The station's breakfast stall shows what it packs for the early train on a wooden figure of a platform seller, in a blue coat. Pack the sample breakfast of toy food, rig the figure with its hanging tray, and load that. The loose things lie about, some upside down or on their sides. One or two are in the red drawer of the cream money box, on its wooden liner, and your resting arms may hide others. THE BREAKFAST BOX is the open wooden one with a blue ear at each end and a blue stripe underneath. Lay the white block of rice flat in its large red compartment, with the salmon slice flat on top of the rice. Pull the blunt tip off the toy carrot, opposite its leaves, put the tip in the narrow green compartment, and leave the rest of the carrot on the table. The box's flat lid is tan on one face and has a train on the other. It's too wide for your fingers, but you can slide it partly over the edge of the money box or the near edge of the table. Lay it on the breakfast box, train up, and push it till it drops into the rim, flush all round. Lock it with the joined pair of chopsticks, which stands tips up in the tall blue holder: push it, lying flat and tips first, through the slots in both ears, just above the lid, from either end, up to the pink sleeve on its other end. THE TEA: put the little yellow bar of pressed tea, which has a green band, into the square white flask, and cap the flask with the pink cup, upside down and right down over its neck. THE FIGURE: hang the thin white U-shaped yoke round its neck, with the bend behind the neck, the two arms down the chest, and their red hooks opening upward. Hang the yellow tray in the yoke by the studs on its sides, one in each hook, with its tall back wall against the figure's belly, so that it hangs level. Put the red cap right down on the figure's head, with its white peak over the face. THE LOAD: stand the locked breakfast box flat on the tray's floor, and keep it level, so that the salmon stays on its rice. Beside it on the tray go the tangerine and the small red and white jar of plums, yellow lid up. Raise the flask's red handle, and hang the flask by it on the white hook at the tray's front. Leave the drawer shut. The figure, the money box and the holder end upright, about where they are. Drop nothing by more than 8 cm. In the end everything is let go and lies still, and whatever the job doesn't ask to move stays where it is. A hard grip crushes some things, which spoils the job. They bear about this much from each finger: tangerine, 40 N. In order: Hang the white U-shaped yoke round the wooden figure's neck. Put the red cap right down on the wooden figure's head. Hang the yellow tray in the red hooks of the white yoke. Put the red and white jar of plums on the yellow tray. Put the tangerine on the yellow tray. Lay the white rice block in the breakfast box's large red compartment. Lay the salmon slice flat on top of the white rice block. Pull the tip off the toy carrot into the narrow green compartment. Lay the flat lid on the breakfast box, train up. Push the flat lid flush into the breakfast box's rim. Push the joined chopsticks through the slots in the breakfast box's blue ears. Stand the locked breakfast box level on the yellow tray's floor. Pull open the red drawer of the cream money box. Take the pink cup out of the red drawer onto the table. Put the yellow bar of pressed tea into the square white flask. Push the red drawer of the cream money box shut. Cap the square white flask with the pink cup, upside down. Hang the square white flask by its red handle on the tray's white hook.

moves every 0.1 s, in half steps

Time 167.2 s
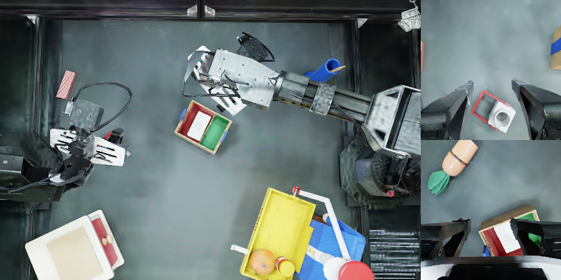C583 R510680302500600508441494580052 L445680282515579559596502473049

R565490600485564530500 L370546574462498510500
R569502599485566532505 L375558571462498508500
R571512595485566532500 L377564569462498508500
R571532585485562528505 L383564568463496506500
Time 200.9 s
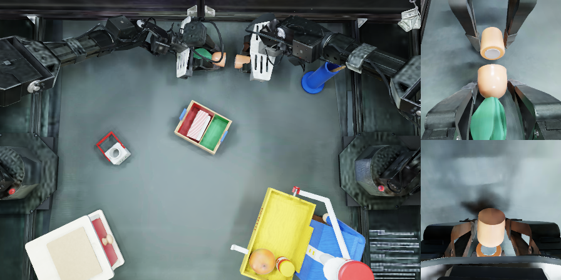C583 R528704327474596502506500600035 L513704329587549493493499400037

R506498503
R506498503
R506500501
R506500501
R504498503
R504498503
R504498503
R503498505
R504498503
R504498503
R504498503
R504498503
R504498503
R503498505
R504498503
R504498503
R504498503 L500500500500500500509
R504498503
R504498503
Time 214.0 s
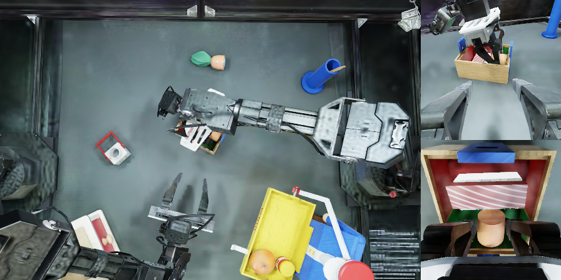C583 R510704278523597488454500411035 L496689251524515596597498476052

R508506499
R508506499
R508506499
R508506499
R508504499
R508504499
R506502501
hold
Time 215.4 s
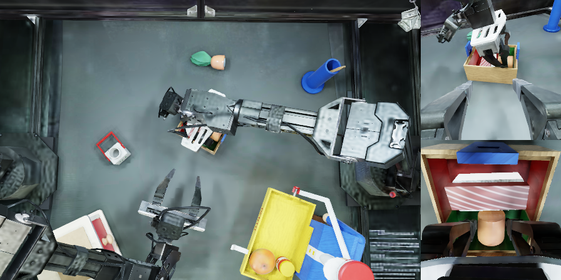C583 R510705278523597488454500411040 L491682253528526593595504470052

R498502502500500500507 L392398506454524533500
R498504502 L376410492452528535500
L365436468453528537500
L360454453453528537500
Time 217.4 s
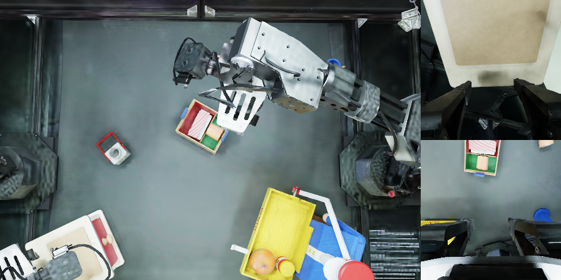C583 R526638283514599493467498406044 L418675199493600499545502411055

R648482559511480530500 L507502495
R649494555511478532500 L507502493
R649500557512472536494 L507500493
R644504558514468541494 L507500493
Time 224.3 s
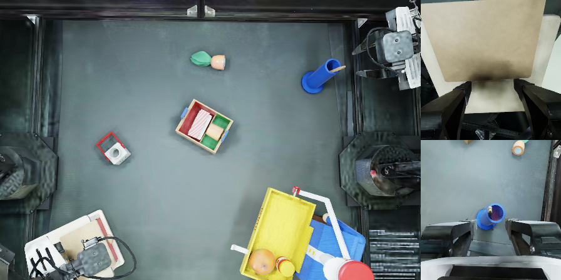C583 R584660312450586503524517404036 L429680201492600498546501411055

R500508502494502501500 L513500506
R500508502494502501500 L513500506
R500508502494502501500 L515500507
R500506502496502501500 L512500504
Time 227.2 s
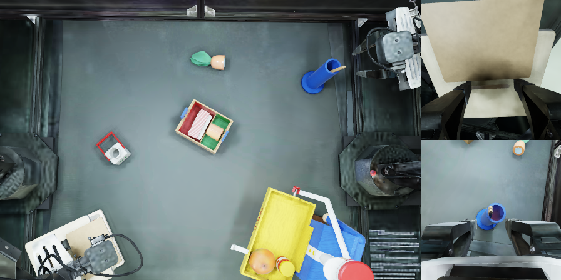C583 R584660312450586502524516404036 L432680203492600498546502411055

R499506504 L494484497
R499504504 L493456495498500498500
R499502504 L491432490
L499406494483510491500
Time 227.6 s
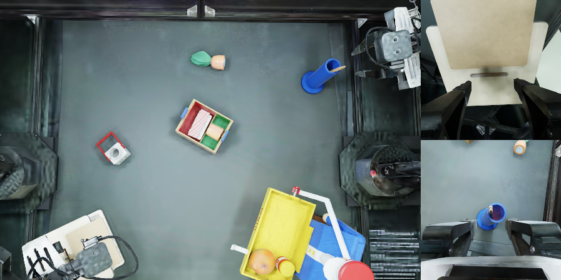C583 R584661312450587501524515404036 L431674203493600498546501411055

L509390497472520487500
L525422510467536501500
L539462521469546515500
L545488524466550521500
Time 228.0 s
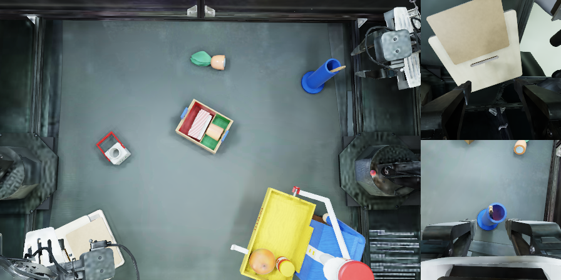C583 R584661312450586501524515404036 L434660204488597480520483404055

L545496522462550520500
L542496517455548515500
L542496517450546510500
L540494517445544503496
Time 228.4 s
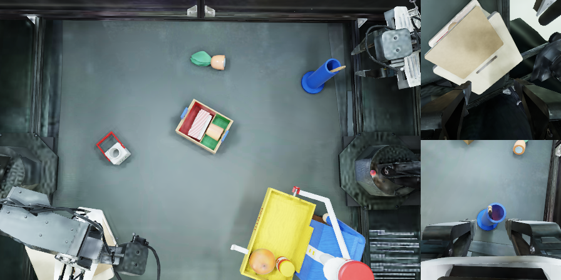C583 R584661312450586501523515404036 L440660208472589464494461408055

L540494517443540499500
L538494514440536492500
L538494514439532490500
L538494514438528484500
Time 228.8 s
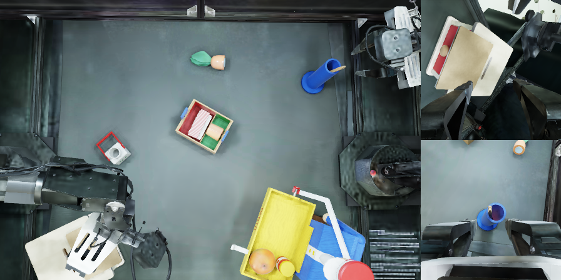C583 R584661312450586501523515404036 L447660212462571440469430436052

L536494514437526479500
L537510512434522483500
L537526512433518489500
L525564508447508512500
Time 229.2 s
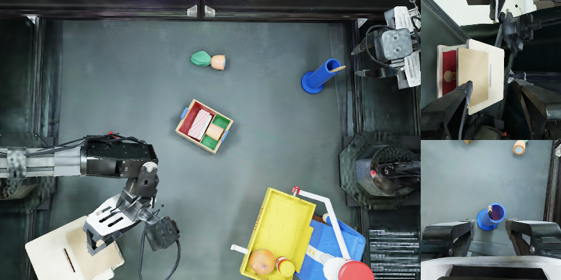C583 R584661312449586501523515404036 L452663214459551425454417469052

L513592504466502533500
L502580498480500535500
L498556498488500526500
L498526498492498513500
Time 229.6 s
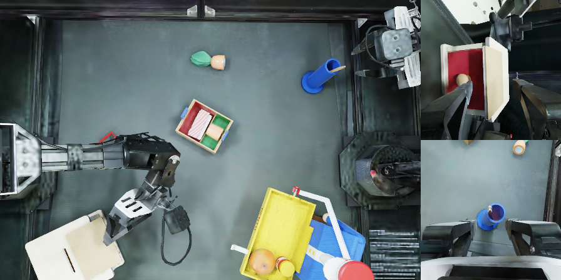C583 R584661312449586501523515404036 L454677215450531419470406482052

L498508500495498505500
hold
L498496498
L498496498
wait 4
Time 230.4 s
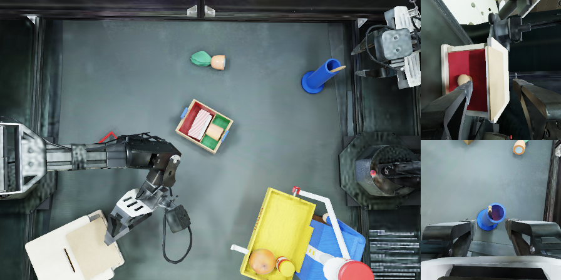C583 R584661312449586501523515404036 L454678215451530418472406483052

hold
hold
L497502495
L495502491
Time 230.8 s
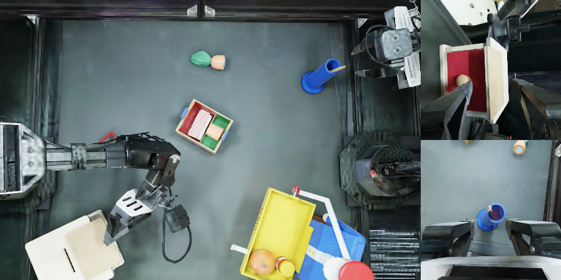C583 R584661312449586501523515404036 L453677214451529418472405484052

L489508480
L483510469
L478510462
L477508458
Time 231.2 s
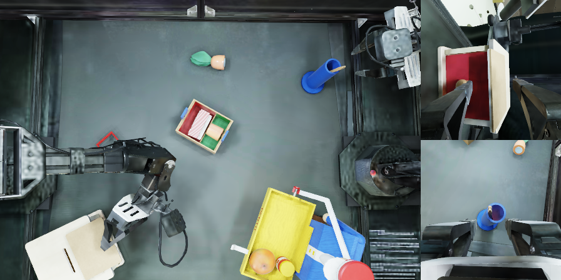C583 R584661312449586501523515404036 L451680210451528417473405484052

L481504466
L488500476
L492498485501502496489
L496496489501502496489
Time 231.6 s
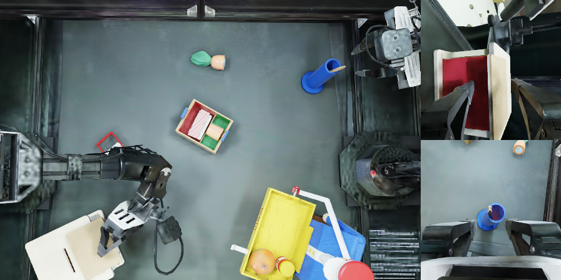C583 R584661312449586501523515404036 L449681207451528417473405483045

L497496491501502496493
L497496493
L497496493
L497494493
L497494493
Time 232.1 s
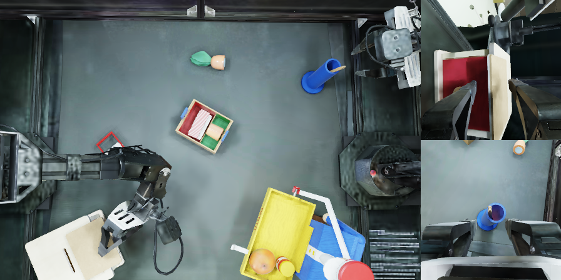C583 R584661312449586501523515404036 L449681207452528417473405483041

L497496493500502498486
L497496493500502498486
L497496493500502498491
L497496493
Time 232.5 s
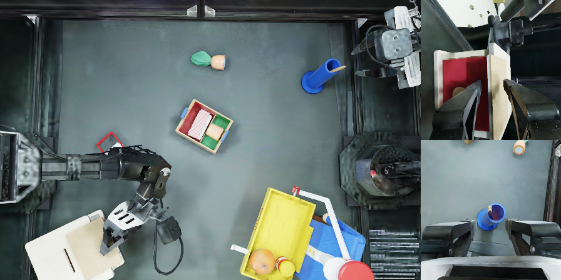C583 R584661312449586501523515404036 L449681207452528417473405483027

L497496493
L499496494
L497496493
L497496493500504498493
L497496493500504498493
L497496493500504498495
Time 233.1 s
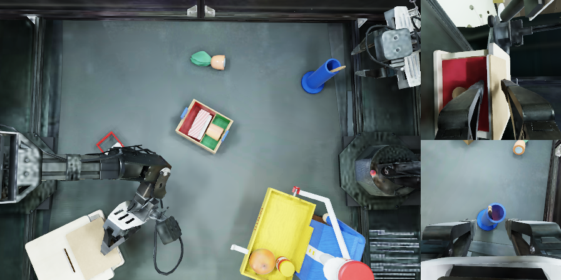C583 R584661312449586501523515404036 L449681207452528417473405483021

L499496494
L497496493
L499496496
L499490496
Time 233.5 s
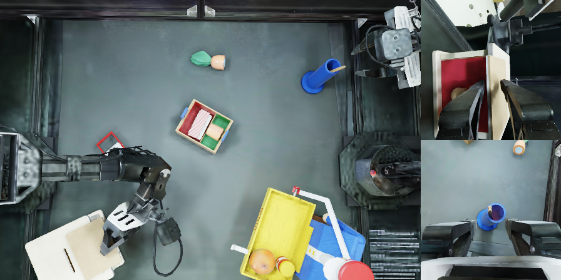C583 R584661312449586501523515404036 L449681207451528417473405484020

L499484496
L497470493502502498492
L497462491502500498492
L497462491500500498493
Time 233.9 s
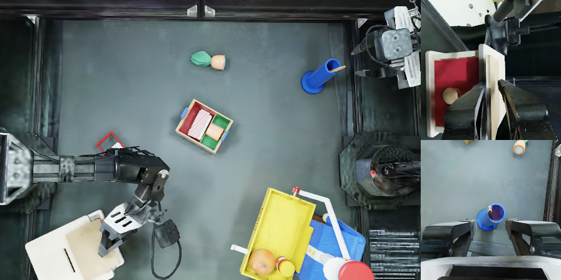C583 R584661312449586501523515404036 L448677206451529418473405483013

L499468494
L499480494500502498489
L501488496500502498490
L501494494
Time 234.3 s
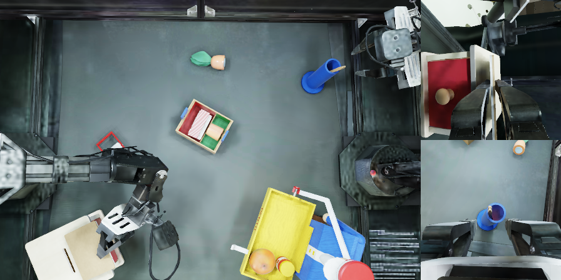C583 R584661312449586501523515404036 L448674206451528418473405484005

L503494494
L501494496
L503494496
L503494496
L503494496
L501494496
L503494496
L503494496
L503494496
L503494496
L501494496
L501494496
L502496498
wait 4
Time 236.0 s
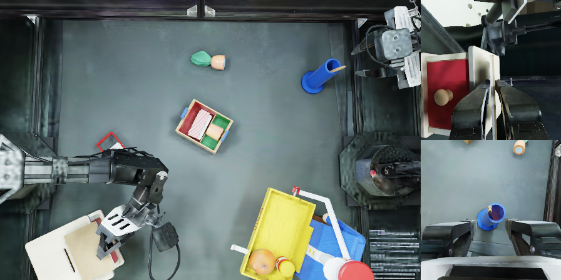C583 R584661312449586501523515404036 L448674206451529418472405484005

hold
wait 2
L493492495
L483486491
L464468482
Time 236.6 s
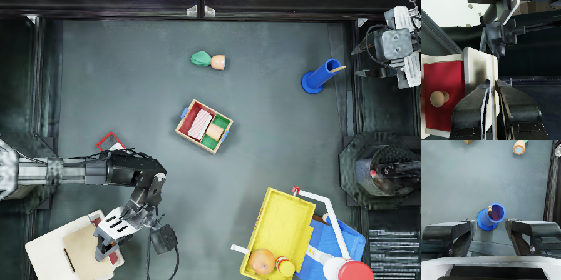C583 R584661312449586501523515404036 L447671205451529418471406484005

L449456475
L455440476503490482496
L465432480506482464496
L493440495508474449496
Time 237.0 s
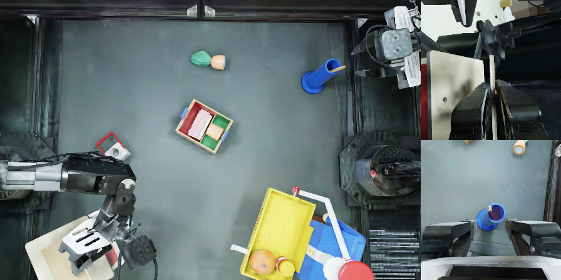C583 R584661312449586501523515404036 L441660201461538416458412479005

L515454505509472443496
L531462511510470439496
L540464517510468439496
L545464522512468437496
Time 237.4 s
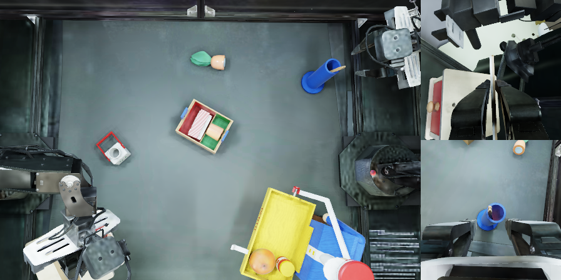C583 R584661312449586501523515404036 L445651202493553415432436465005

L551464525512468437496
L556470530514466439496
L559474534514462441496
L564482539515460444496
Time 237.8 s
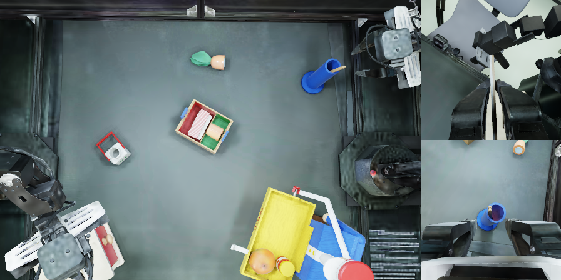C583 R584661312449586501523515404036 L454643206532554422421469447005

L568486544517460444496
L571492546521460447496
L573498551525458447496
L575504559529458450496
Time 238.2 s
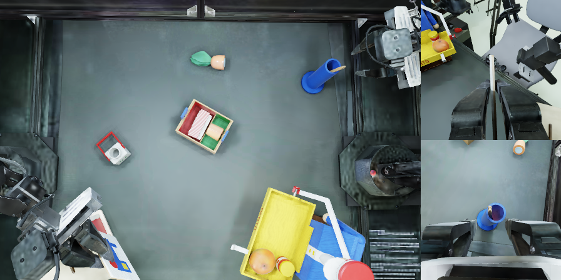C583 R584661312449586501523515404036 L465638214567544440432505427005

L578508566532456455496
L581516576537452460496
L580520578539452462496
L577530584542456464496
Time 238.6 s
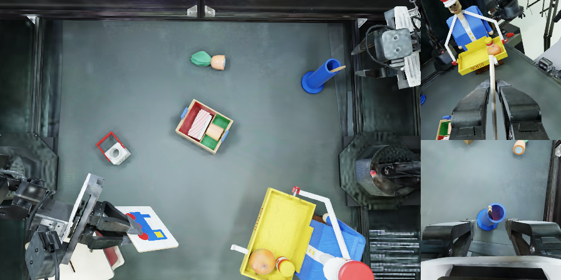C583 R584661312449586501523515404036 L477637225588533466455534417005

L551530559530472479497
L527528531515486492497
L511524510508496501497
L508522503
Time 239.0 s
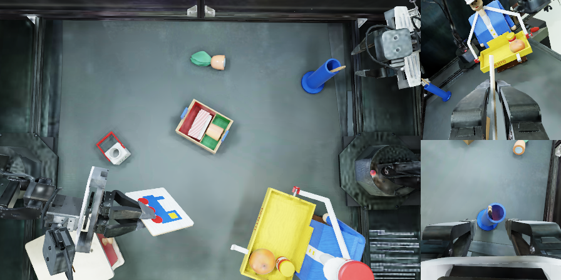C583 R584661312449586501523515404036 L482638232594526480469548418005

L508524503
L508524503
L508524503
L508524503
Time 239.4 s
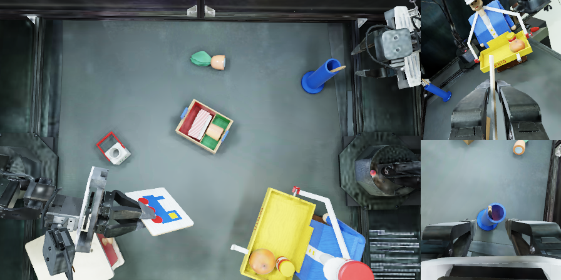C583 R584661312449586501523515404036 L482638232594526480469548418005

L508524503
L508524503
L507522505
L506516503
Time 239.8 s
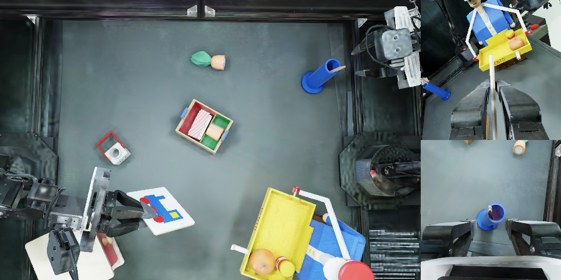C583 R584661312449586501523515404036 L483640232594528481469548418005

L504508503
L502508502
L503508505
L501508504
L503504505
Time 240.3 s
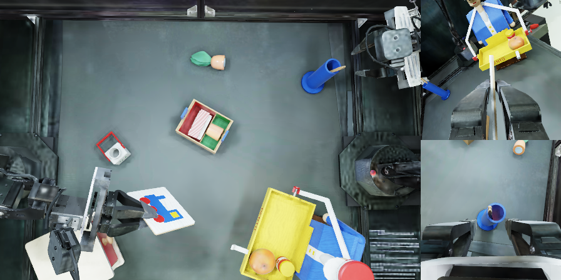C583 R584661312449586501523515404036 L483640232594528481469548418005

L503506505
L502506502
L502506502
L503506505
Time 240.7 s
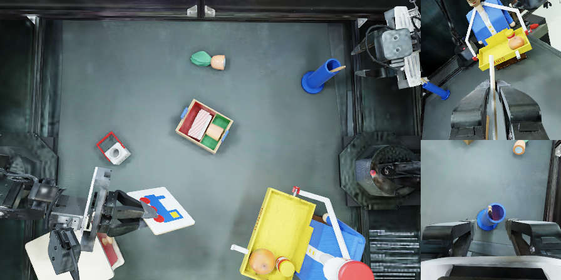C583 R584661312449586501523515404036 L483640232594528481469548418005

L503504505
L504504503
L502506502
L503506505
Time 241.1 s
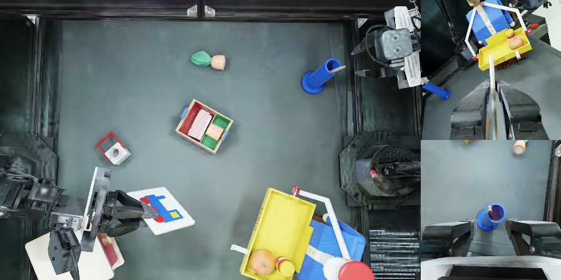C583 R584661312449586501523515404036 L483640232594528481469548418005

L502506502
L523500522505488493496
L542500541511478484496
L553516549517472485497
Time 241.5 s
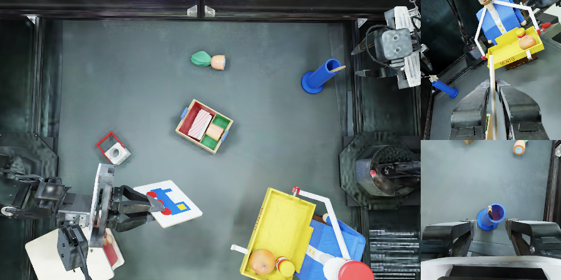C583 R584661312449586501523515404036 L487640236597523489478552418005

L555532548522472487496
L553552545527474494497
L549562547531474499496
L541572545532474503497
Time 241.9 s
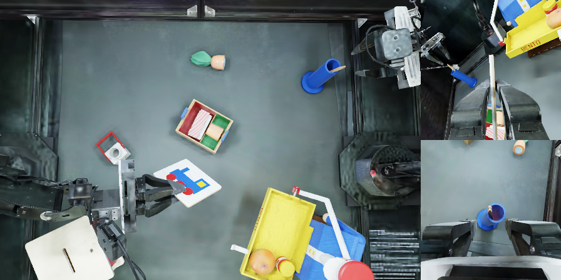C583 R584661312449586501523515404036 L495648243597522506490564424005

L536574542534476506496
L530576541535478508497
L526578541537480510496
L516576537539480510496
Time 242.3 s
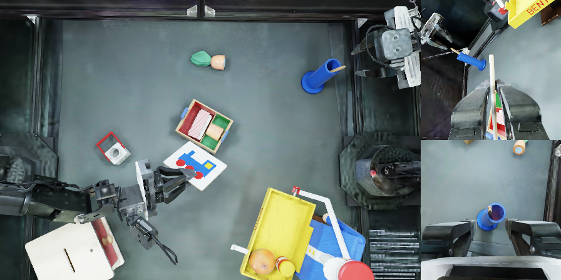C583 R584661312449586501523515404036 L499666252593525526495581441005

L510576536538482512496
L505568533535484512496
L501564533532486513496
L497556528531488511496
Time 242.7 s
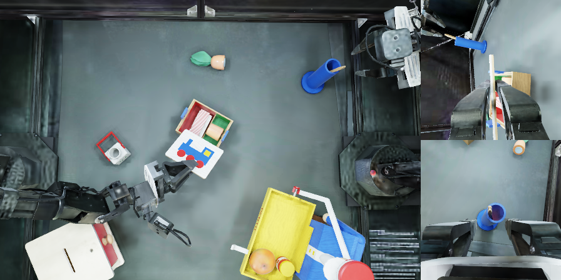C583 R584661312449586501523515404036 L499680258588527540491591459005

L494548521527490510497
L495538519523492508497
L495532517521494508496
L498514510513496504497
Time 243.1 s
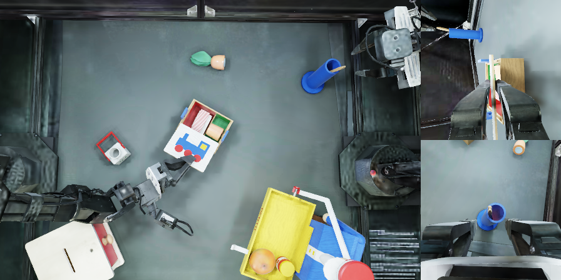C583 R584661312449586501523515404036 L498688262584527548486595471005

L499502504506498501497
L502492498
L504490499
L504492501
L504490501
L504492499
L502492498
L502492498
L504490501
L504490501
L504492499
L502492500
L504490501
L502492500
L502492498
L504490499
L504490501
L502492500
L502492500
L504490501
L504490501
L502492498
L504490501
L504490499
L506490503503502496496
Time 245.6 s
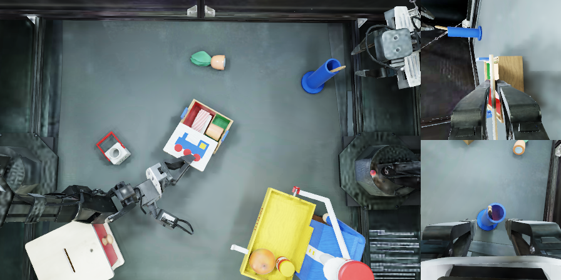C583 R584661312449586501523515404036 L498689262583527548485595472005

L509488506505502493496
L509488508505502493496
L505488507
L504490513
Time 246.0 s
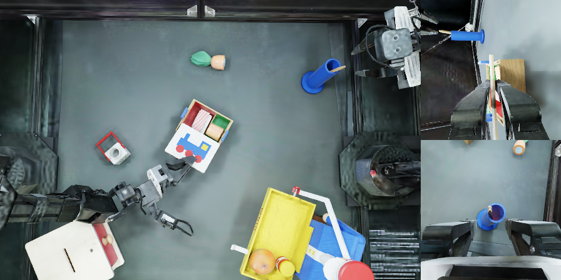C583 R584661312449586501523515404036 L498688261585525547486596475005

L506492515
L508496524
L513498533
L515498533
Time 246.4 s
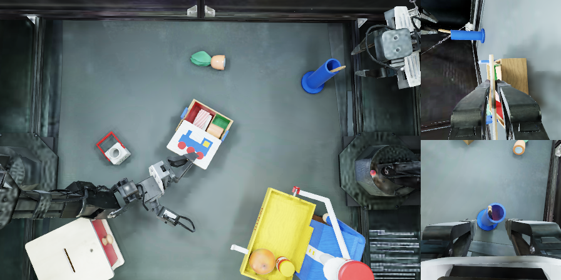C583 R584661312449586501523515404036 L500689264585525547486596475005

L515498531
L514496525
L510498524
L511500522
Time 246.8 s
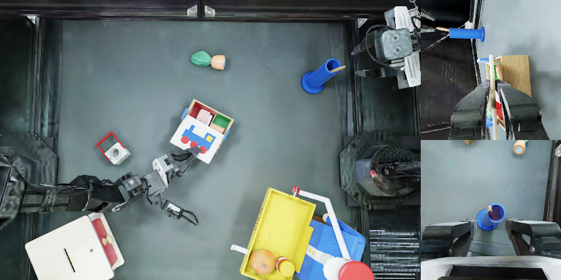C583 R584661312449586501523515404036 L501690267585525547486596475005

L511498522
L507496517
L506498515
L504498513
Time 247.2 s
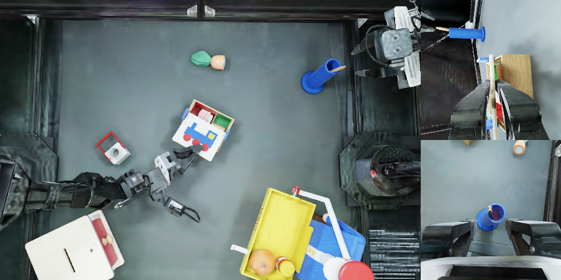C583 R584661312449586501523515404036 L503690268585524547486596475005

L504498513
L502498512
L500498512
L500498512
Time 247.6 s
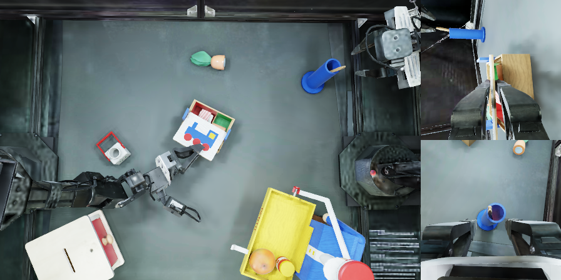C583 R584661312449586501523515404036 L503690269585524547487596475005

L500498512
L500498510
L500498512
L500498510
L500496510
L501496508
L501494508
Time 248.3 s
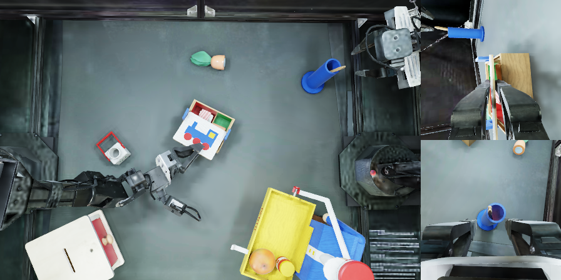C583 R584661312449586501523515404036 L503691269585524547486596475005

L501494508
L501494508
L501494508
L501494508
L501492508
L501494508
L501492506
L501492506
L501492506
L501492506
L501492506
L501492506
L501494504
L500494502
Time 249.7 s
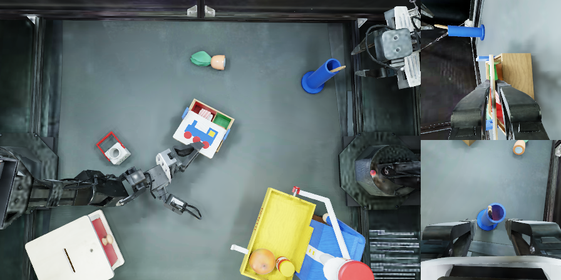C583 R584661312449586501523515404036 L503691270584524548487596475005

L500496500
L500496500
L500496500500500500514
L500496498
L498498498500500500513
L499498496500500500505
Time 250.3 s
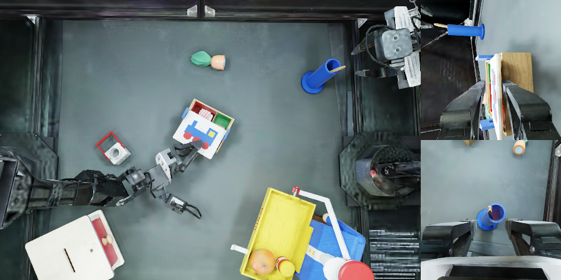C583 R584661312449586501523515404036 L503691270584524548487596474019

L501498494500500498516
L499502492500502500515
L500504490500502500522
L500506490500502500516
